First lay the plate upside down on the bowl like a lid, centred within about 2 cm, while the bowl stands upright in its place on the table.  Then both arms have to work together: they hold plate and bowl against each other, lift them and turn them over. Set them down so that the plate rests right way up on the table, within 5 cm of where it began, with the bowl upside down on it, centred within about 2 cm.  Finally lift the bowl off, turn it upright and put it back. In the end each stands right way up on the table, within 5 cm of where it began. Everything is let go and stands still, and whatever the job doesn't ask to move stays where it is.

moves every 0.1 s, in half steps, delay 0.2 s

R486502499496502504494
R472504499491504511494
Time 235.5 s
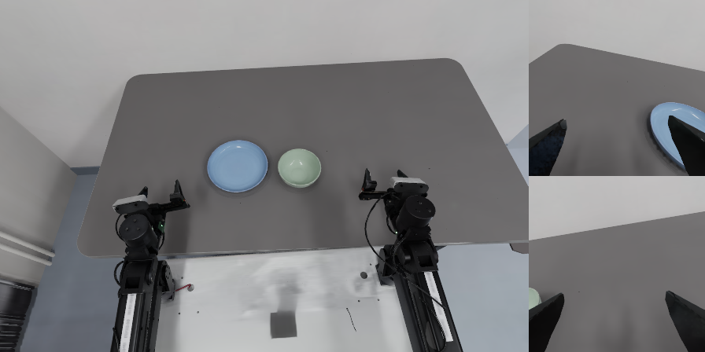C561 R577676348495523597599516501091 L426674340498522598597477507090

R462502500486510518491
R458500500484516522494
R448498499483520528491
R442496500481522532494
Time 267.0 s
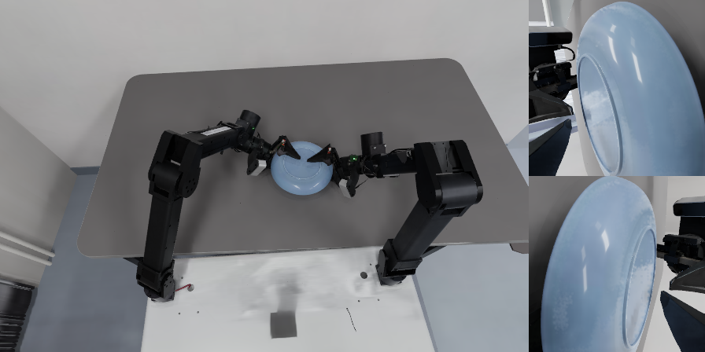C561 R532698365412544520458410514079 L519698367587544479457590509079

R496490502504498504488 L504490498500502496488
R494488503504498504488 L506488497502502496488
R494488503504496504488 L508488495502502496488
R494488503504496504488 L508488495501504494488
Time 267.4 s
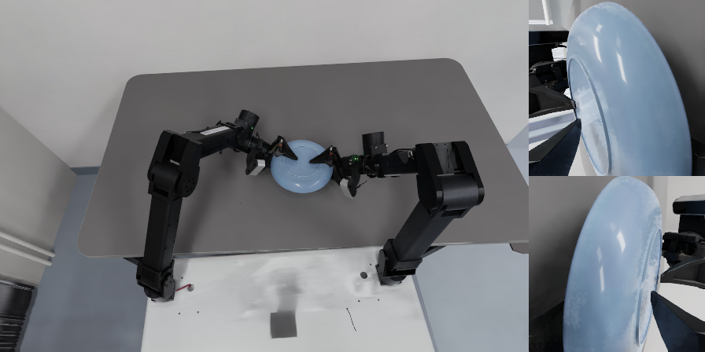C561 R533698365413544521458410515062 L518698368587544479456590508061

R494490501502496504494 L507488493501504494488
R494490499502498504494 L507488493499504494494
R494490499502498504494 L507490493499504494494
R494492499502498504504 L507490493499504494494
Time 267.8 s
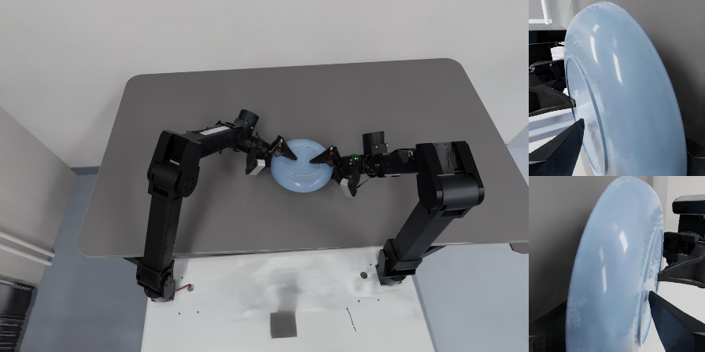C561 R533698365413544521458410514060 L518698368587544480456590508058

R494492499 L507490493499504494504
R494492499 L507490491499504494500
R494492499 L507490491
R494492499 L507490491
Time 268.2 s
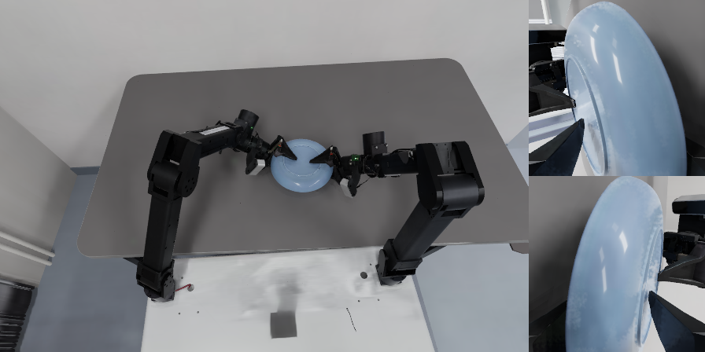C561 R533698365413544521458410514060 L518698368587544480457590508058

R494492499 L507490491
R494492499 L507490491
R494492499 L507490491
R494492499 L507492491
R492482499503496506500 L503480492497502492500
R490472499503496508500 L501470492497502490500
R486458499503494512500 L495458492497500486500
R484450500501492514500 L489452491494500485500
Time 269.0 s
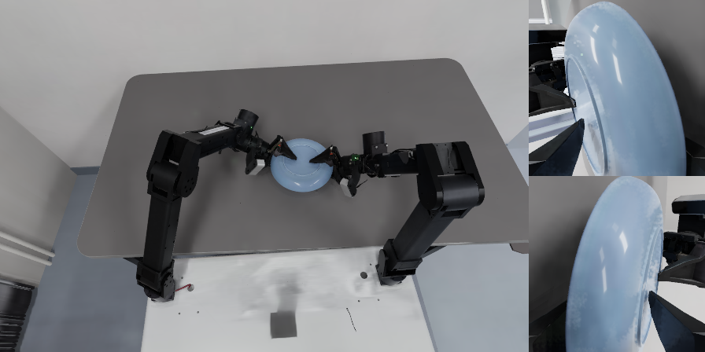C561 R533697365412543522459410513060 L517697368588544481457590509058

R468446501502488520500 L471448493492496479500
R454444503502484524500 L453448493492492477500
R440450506504480524500 L439454494494486477504
R437456509502478522500 L435460497496484478500
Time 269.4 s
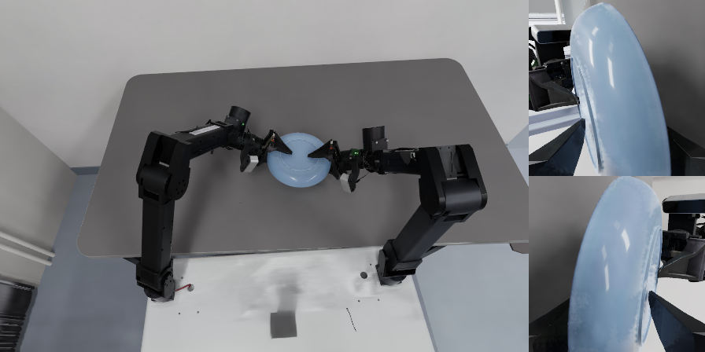C561 R529690366409537519465407510060 L513690369592536484464593506056

R439464510502480520500 L438466498496484480500
R439468510502480518500 L436470501496484482500
R435472511502478516504 L432472501496482482500
R445480510499482512500 L442478502497486486504
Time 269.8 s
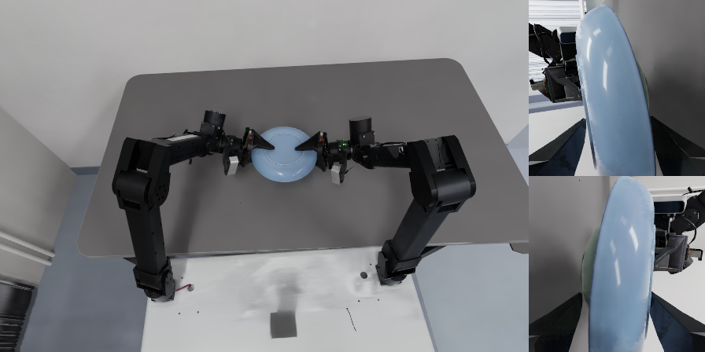C561 R518683368403524508476403504058 L500683368597525494475597501055

R445484510499484512500 L440482502499484488500
R437486513497482512500 L432482501499480488500
R441486512499482510500 L436484503501482488500
R441488514499484508500 L434484505501482490500
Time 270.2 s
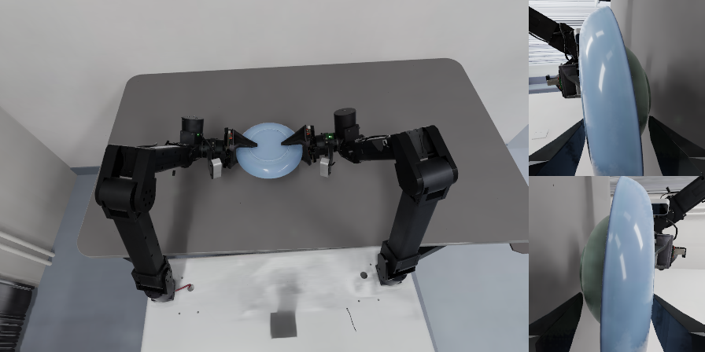C561 R507679370401516495484401502058 L488679368599516505484599498054

R435492517497482508500 L428486505501480490500
R449498513496488504500 L444490506499484494500
R451500515496490504500 L446492506499482494500
R442500518496488504500 L436492507499478494500
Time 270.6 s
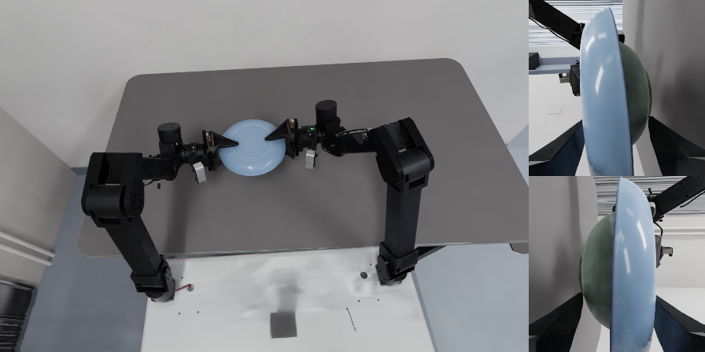C561 R496676372402509482491400500057 L476677368598509515491600498054

R434502519496488504500 L428494507501478494500
R442502520496490502500 L435492509501478494500
R465506516479498496500 L461496510483484492500
R487510513463504488500 L481498510465488490500
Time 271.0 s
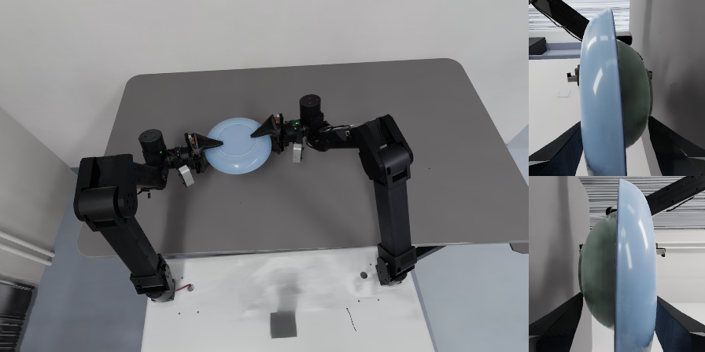C561 R485675374405504471495400500057 L466675368597504524496600498053

R497512512437510478500 L491502513438490484500
R495514515421512472500 L490504515422488480500
R496516519402514464500 L490506517401484476500
R494516521389516461500 L488506521391482475504
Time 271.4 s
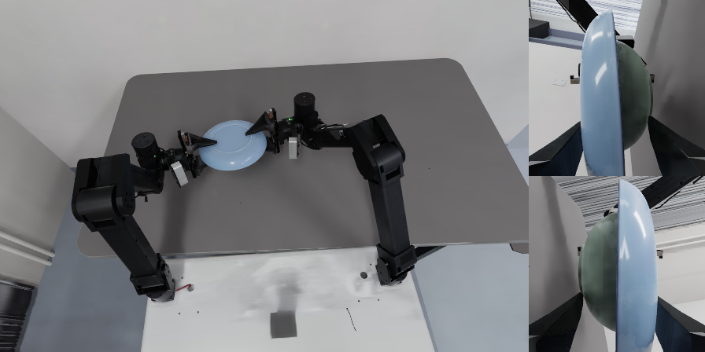C561 R483674373406503465489403523057 L463674366597502524504597475053

R494516521379516456500 L488506521378482472500
R492516521375518455500 L488508523374482471500
R492516521370518453500 L488508521370482469500
R492514521370518453500 L490508521370482469504
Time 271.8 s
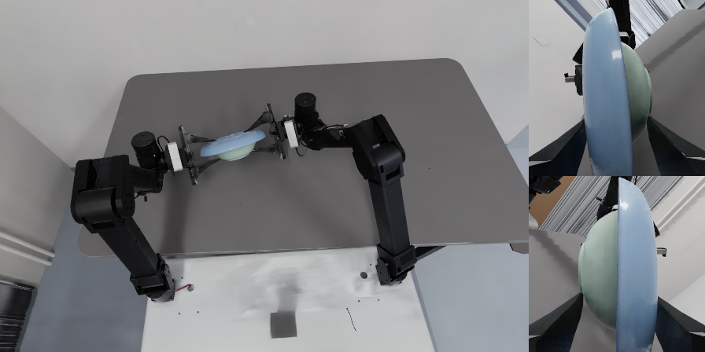C561 R483674373407502464470441575057 L463674366597503524517559421051

R492514521373520455500 L490506521372482469500
R492512523373520455500 L490506523372482469500
R491510527375522455500 L489506525372480469500
R489510531374524453500 L489506527372480471500
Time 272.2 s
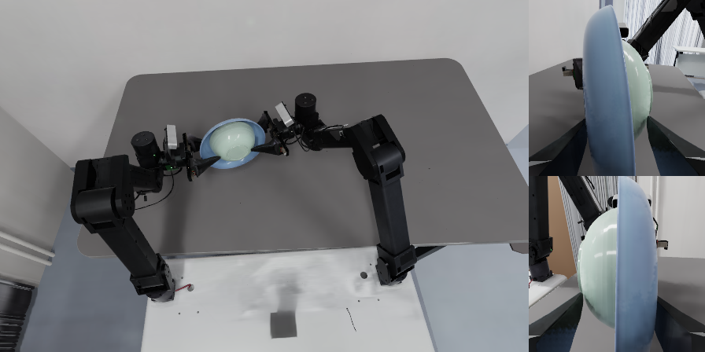C561 R483674372407502463464518591057 L463674366597503522523482404051

R487512533381526454500 L487508530378478472500
R486512540387528456500 L487508531385478476500
R484512542401530460500 L487508533401476480500
R483512546414532463500 L487508533412476483500
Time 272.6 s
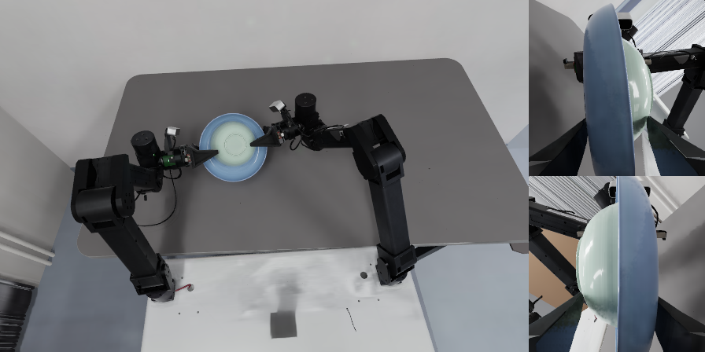C561 R484674370409501459477582553057 L464673365598503519513417445051

R483514546430532469500 L489508533430478487500
R482516544445532474500 L489508533445478490500
R482530544468530481500 L489520531468480497500
R482542542484530486500 L489530529486480503500
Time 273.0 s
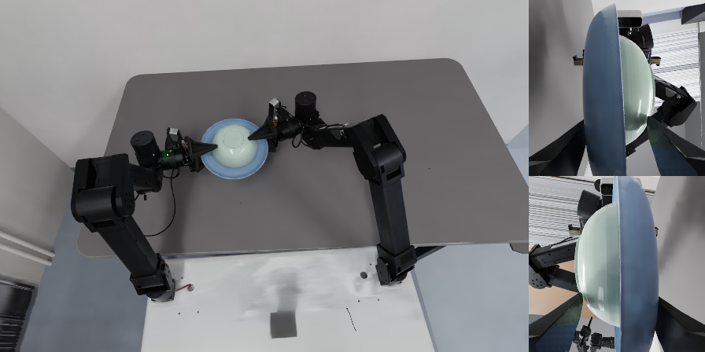C561 R485674370409501460497600509058 L463674365598502520504400493051

R484558540495528486500 L489546527495482509500
R484566540499526486500 L489554525497484510500
R486572540502526482500 L489558525498484516500
R488570539506526477500 L486558524498484520500
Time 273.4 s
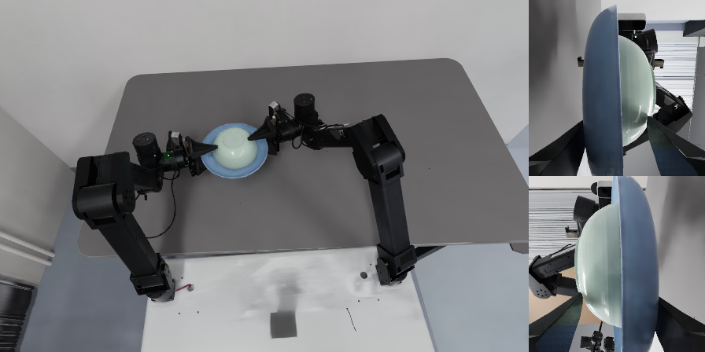C561 R484677371408502461502600500058 L463678366598504521503400503051

R492570539509526469500 L486560522495484529500
R494576539512526463500 L484564520494482535500
R496582539515526454500 L484568518492482543500
R500588538519524448500 L482574518491484549500
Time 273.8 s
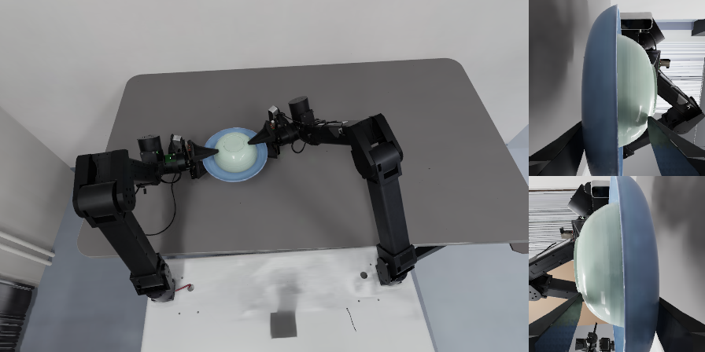C561 R484682371408506461506600500059 L462683366597509521508400505052

R504592536520522442500 L480576516490486555504
R507596529520520440500 L479578510488488558500
R506590523517516448504 L481574510489488551500
R507592525519516448507 L479576510491488551514
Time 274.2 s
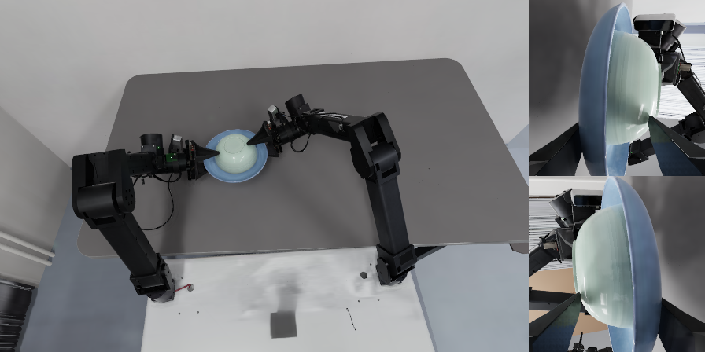C561 R485686373408519465519598504061 L461687366595522522520402508055

R507592525520516446500 L477578510491488551500
R508580517517512454500 L481558506494492541496
R513564513512508465500 L483530508499496524488
R516568516514508462514 L481532508499496528504
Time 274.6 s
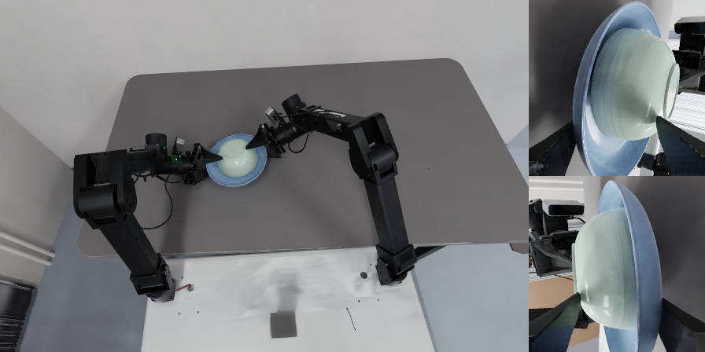C561 R484693375412536470535593508062 L460696366588542522539409515068

R518574518516508456511 L479538508496496535505
R517560510510504465506 L478534504495496529500
R519534512506504481500 L475522507500494520500
R519530512507504485500 L477518508502494516500
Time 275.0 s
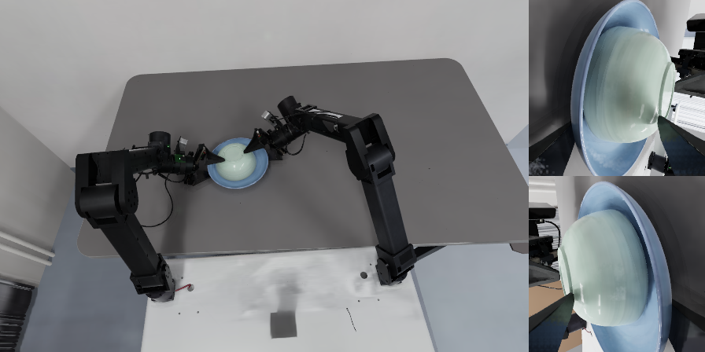C561 R484699375417549473548587512073 L461699366584550520548414517071

R517530512505504487500 L477516508501494514500
R517530512505504487500 L477516508501494514500
R517530512505504487500 L477516508501494514500
R517524510503504490500 L481512506501496510500
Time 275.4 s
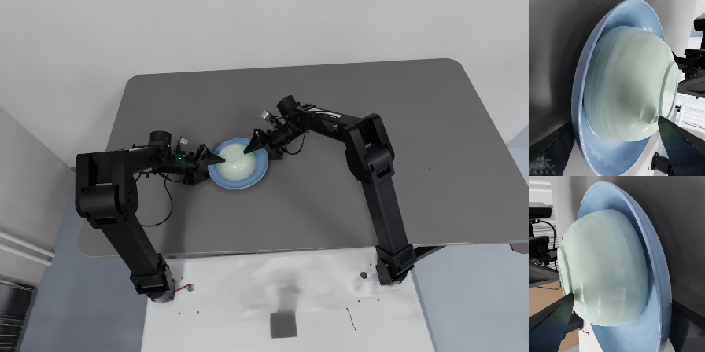C561 R484699375418551473550586513073 L460700366583553520550415517072

R511514507501502494500 L488508503501498506500
R504508502 L494506503
R502504500 L496506500
R502504500 L496504500
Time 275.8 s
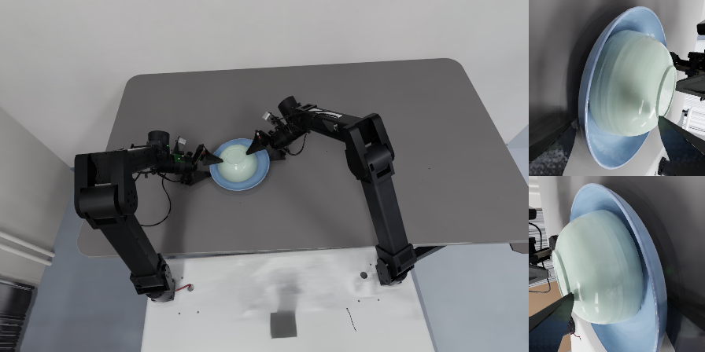C561 R486702376420555475553583514074 L458701367580556522553417517072

R502504500
R502504502
R502504502
R502504500
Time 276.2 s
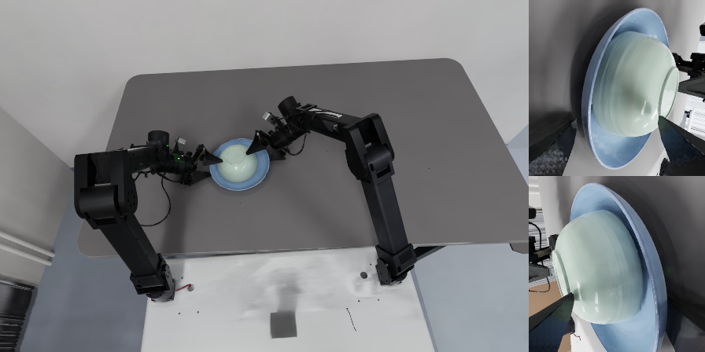C561 R486702376420555475553583514073 L458701367579557522554418517072

hold
R506498501500504498507 L496496498500498500507
R510494503500504498507 L492490497500496500507
R517486508500508496510 L483482496500492500510
R525480511500512496507 L479478494498488498507
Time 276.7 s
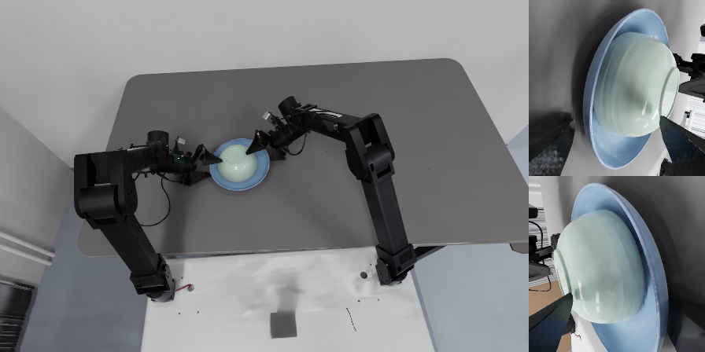C561 R486701376420554475552584514077 L457701367579557522554418517076

R536464518500524496500 L467468491496478500500
R540450522502532496500 L457460490496470502500
R540432516506532503495 L471452493499478510500
R541428506507528507495 L494452497502488518500
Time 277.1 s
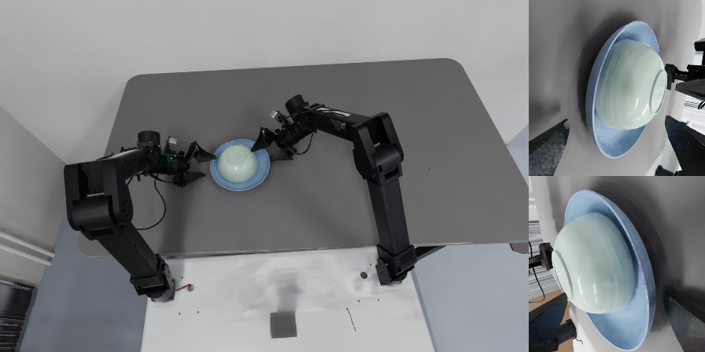C561 R493700378421559482558581507085 L452696366576557530553418523084

R545426491507526513490 L512450497503498528500
R548424483510526515493 L518448498504502536500
R546424475512524517491 L518456498502504540500
R541426474512520519494 L518466496500502538500
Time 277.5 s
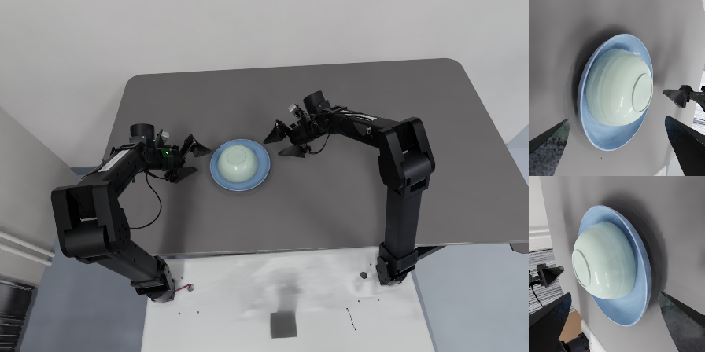C561 R502690377418558499558582499076 L451686366566566536562425524084

R528442479508514517500 L510480497499500530500
R530442477510512517492 L510488497501500526495
R533438466510512519493 L512492499501500528495
R536432464510514521500 L516490500503502528500
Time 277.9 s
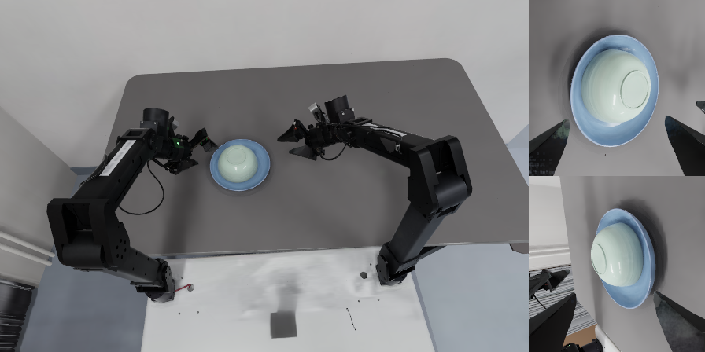C561 R511681372415552513551586495068 L454680366551579535578441520084

R536430464512514521493 L518494502503502528500
R538432460512512521493 L520502500503500530500
R536432458512512521500 L522504500503500530500
R536434456512512521493 L524506501505500532500
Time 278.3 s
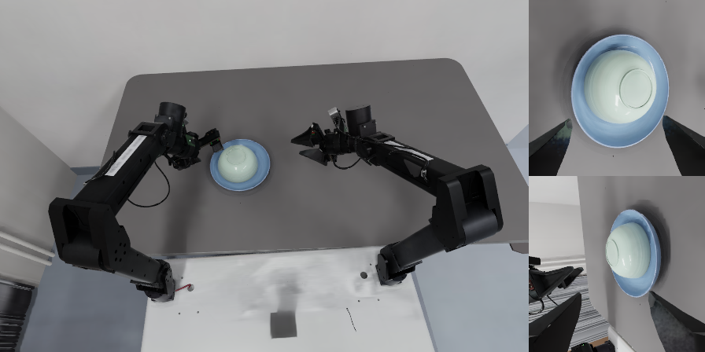C561 R519672365413543525543590494058 L458679365537586535588455517080

R538434456512512521493 L526506503505500532500
R534438460510508519500 L524506501505498528500
R532442460510508519493 L522504502505498528495
R528446461510508517493 L520504502505498528495
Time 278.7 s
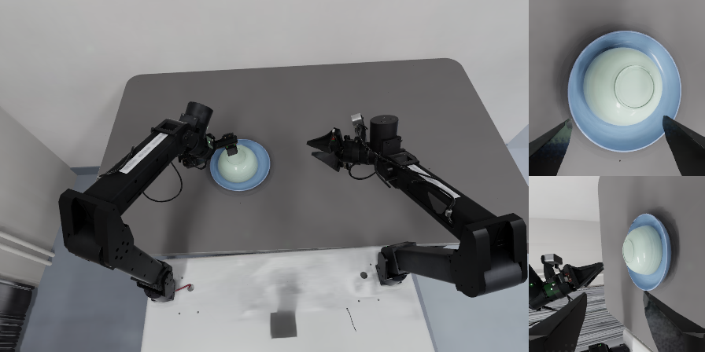C561 R527663358413533536534594495050 L464680365521591536595473513080

R524450463510506515500 L518504502504498524500
R517458470509502513500 L512502503502496520500
R513464474507502511493 L508500503502496516500
R510466479507500509493 L508500501503498514500
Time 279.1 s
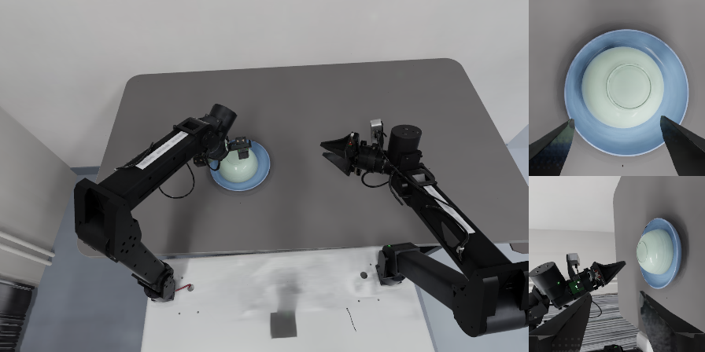C561 R533656353414525544526597496043 L468682365507592538599488511076

R508468481509500507500 L506502501503498512500
R506474481507498505500 L506500503503498508500
R506476481507498505500 L504500504503498508500
R506476481507498505500 L504498502503498508500
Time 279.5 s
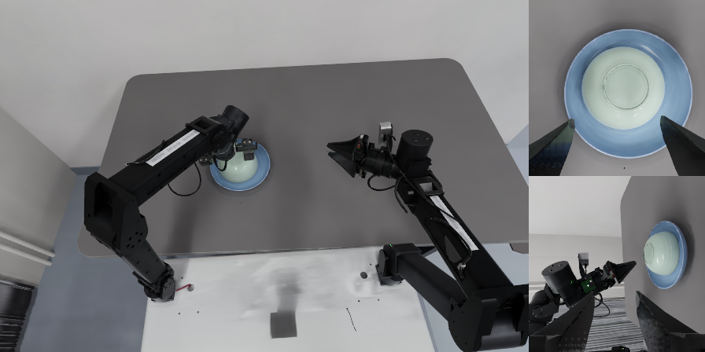C561 R536653350414521547522598497037 L471682365500592538599496510076

R504476481507498505500 L504500502503498508500
R502476482505498506500 L504500502503496508500
R500480484505498506500 L502498502503496506500
R497484488504496504500
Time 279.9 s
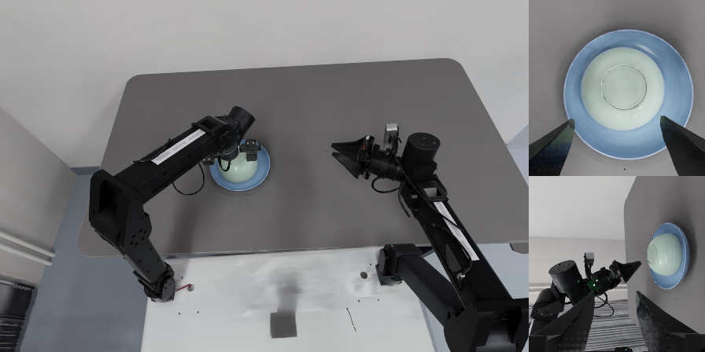C561 R538651349415519549520598498037 L472682365496592539600500509076

R495486490506496503500 L496498502
R495484490506496503500
R495484490506496501500
R495482490506494501500
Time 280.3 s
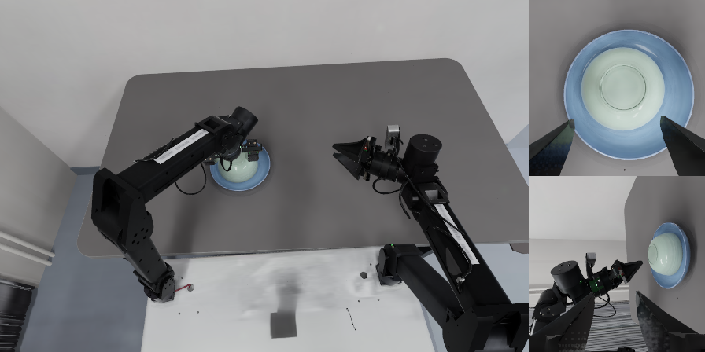C561 R539651348415518550519598496037 L472682365495592539600502509076

R495486492506496501500
R497490494
R500494498
hold
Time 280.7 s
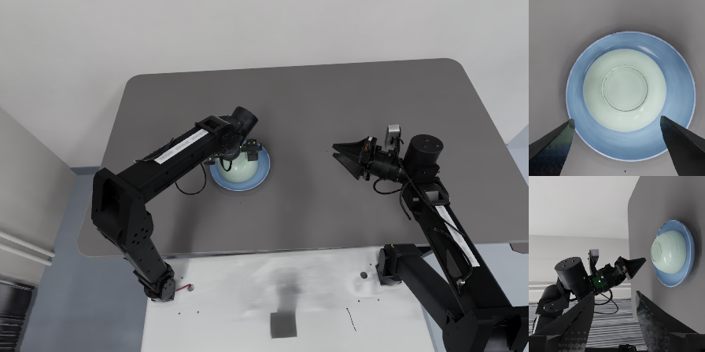C561 R538649347414516549518598499037 L472682365494592540599502510076

hold
L505514514
L511528525
L511538533
L509532531
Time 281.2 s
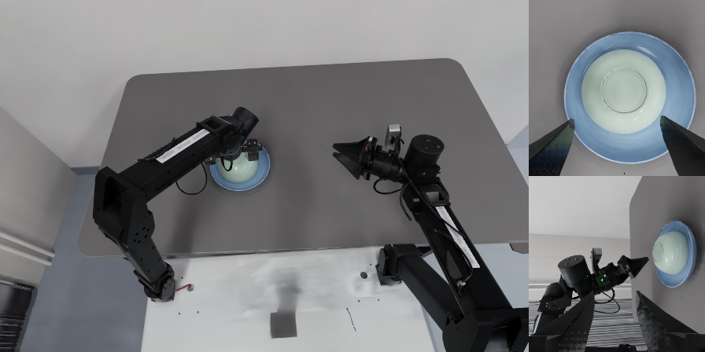C561 R538649347414516549518598500037 L472684366493592540599503511076

L507526527
L506518519
L503516514
L501514512
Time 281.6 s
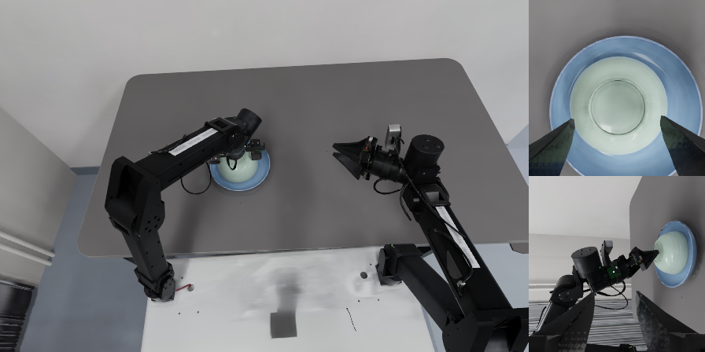C561 R538649347414516549518598500037 L474690371493592540599503511076

L501516510
L499518506
L500518504
L500518504
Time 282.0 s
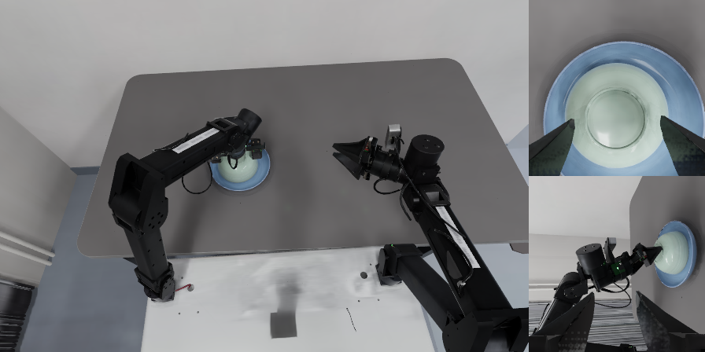C561 R538649347414516549518598500037 L474693373493591541599502511076

L500516504
L500510502
L500506500
L500504498
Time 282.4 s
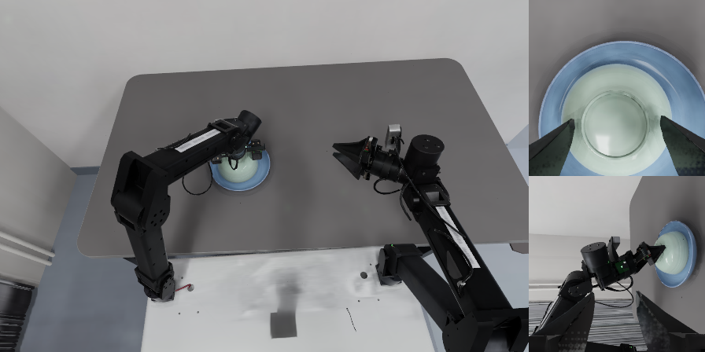C561 R538649347414516549518598500037 L474695374493591541599503511076

L500504498
L502504498
L502504498498502498464
L500504498498502498464
L500506496496502498477
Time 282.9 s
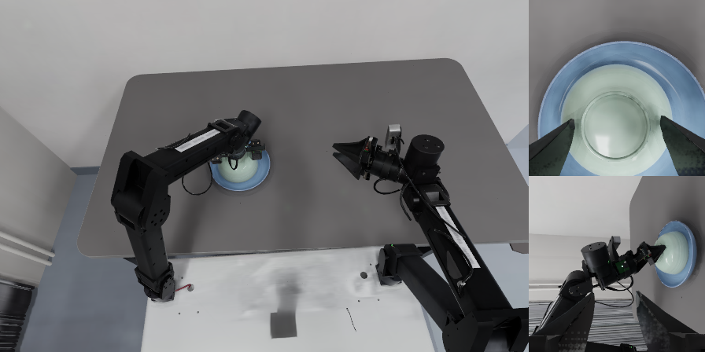C561 R538649347414516549518598500037 L474695375493591541599502511070

L499508494496502500479
L499508494496500500479
L499508494496500500479
L499506494
L500506496
L500506496
L500506496
L500504498
L500506496
L500506496
L500506498
L500506496
L500506496
L500506496
L500506496
L500506496
L500490496
L500476496
L500454496
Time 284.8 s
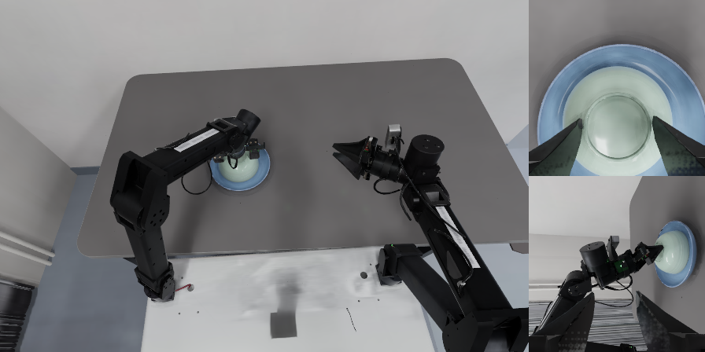C561 R538649347414516549518598500037 L474695375495591541599501511061

L500432502
L501420512508498499490
L501420510508498499490
L503426508509498491490
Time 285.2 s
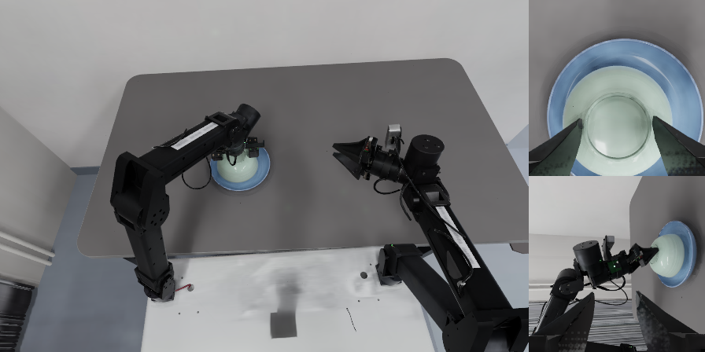C561 R538649347414516549518598500037 L474689373494593536599503510061

L507430505510498483490
L511434505511498469490
L515434505512496459490
L519442506513496454490
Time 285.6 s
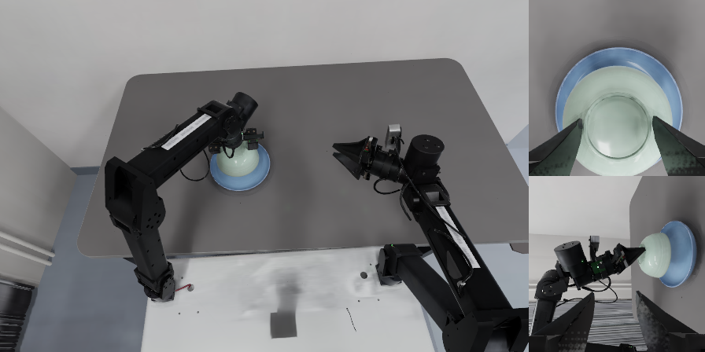C561 R538649347414516549518598500037 L474680373500593537599496510061

L523448506515498452490
L523456508515498452490
L523458508515496452490
R498502502 L525466509515496452490
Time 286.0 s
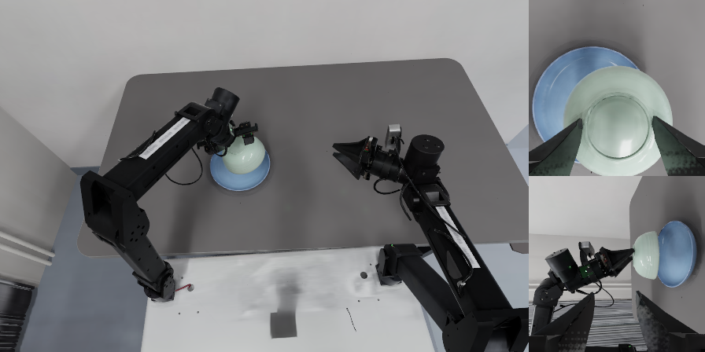C561 R538649347414516549518598500037 L477674371524589538595470511061

R496502502 L525468509515496452490
R489502507 L523468512517498452490
R483500512 L523466510517498450490
R476502517 L523466510519498450490
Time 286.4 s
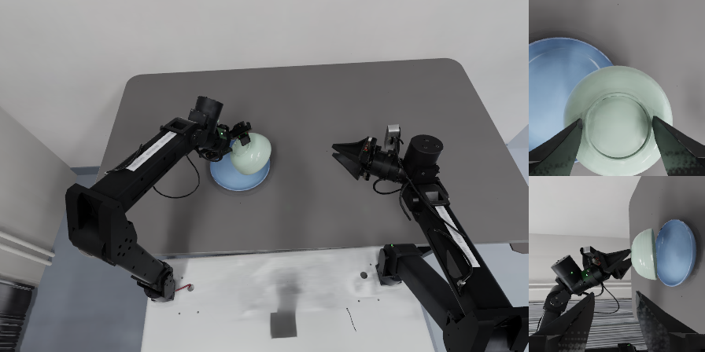C561 R537649347414516548518598499037 L479674370546579541583445512061

R470504521 L525466509519496450490
R466504526 L523464512519496450490
R465502528 L523462512517498450490
R461502528 L521460510519498448490
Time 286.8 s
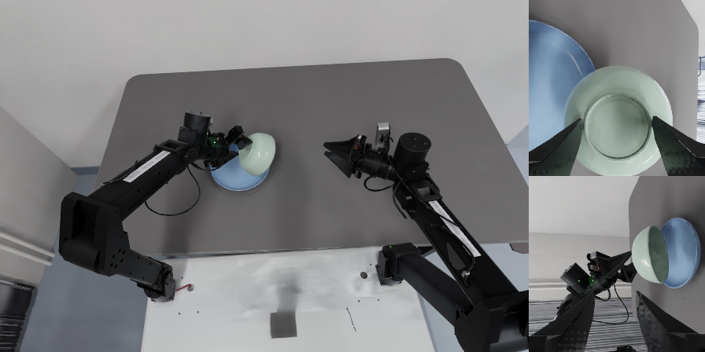C561 R532651350414517547519598499037 L482676368565562544564424512061

R457500531 L521460508519498448490
R455496533 L519462508517498450490
R459496530 L517460508517498454490
R474494521 L513458509517498466490
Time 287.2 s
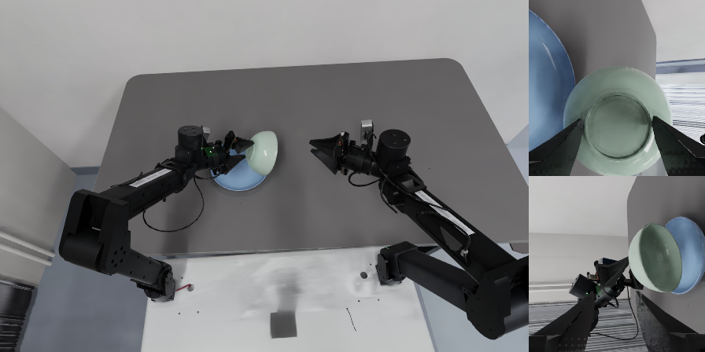C561 R524653354414518547519598498037 L486677368579539547539409511061

R480494518 L511458509517498472490
R478492518 L509462507515498474490
R478494518 L509466505513498474490
R484494516 L507464505514498478490
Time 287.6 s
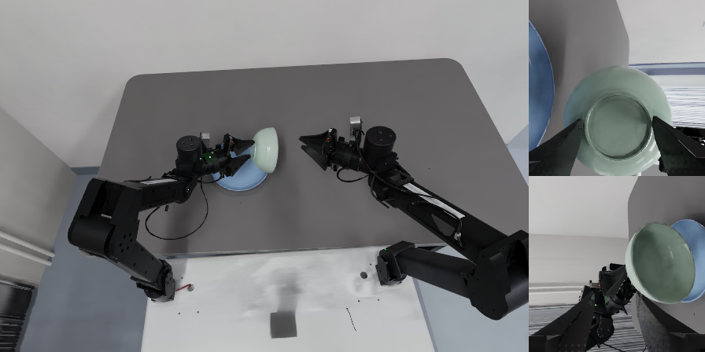C561 R519654357414518548519598499037 L487676368584523549521403508061

R485494514 L507464505514498480490
R485494512 L506466503514498482490
R485494512 L506468501512500481490
R485496514 L506466501512500481490
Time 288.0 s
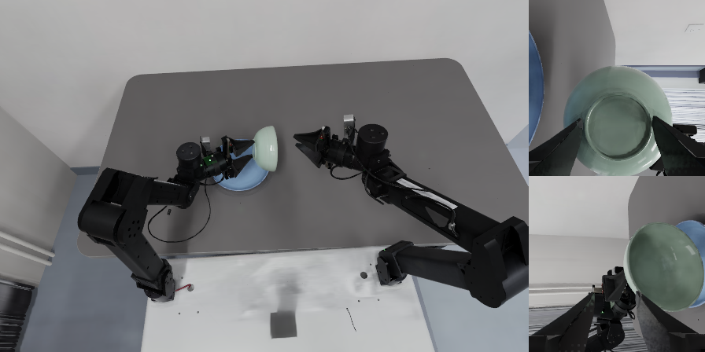C561 R515655359414518548519598499037 L488676368585513550511401507061

R489494511 L506466501512498485490
R495494507 L504466502513498491490
R499492506 L502468504512498495490
R498494504 L499472506510498495490
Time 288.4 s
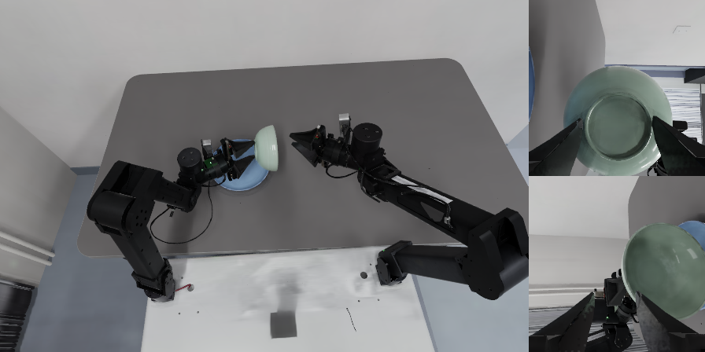C561 R513655360414518548519598499037 L489676367586506550503400506061

R498494504 L499474506510498497490
R498494504 L501472506510498497490
R498494504 L500476504508498497490
L498482504506498497490
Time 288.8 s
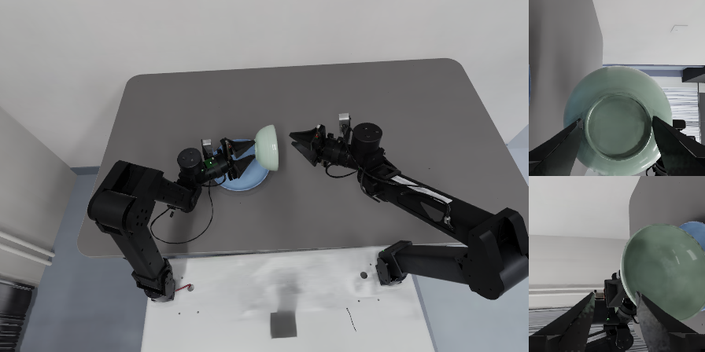C561 R513655360414517548519598499037 L489675367586505550502400505061

L500492502
L500496502
hold
hold
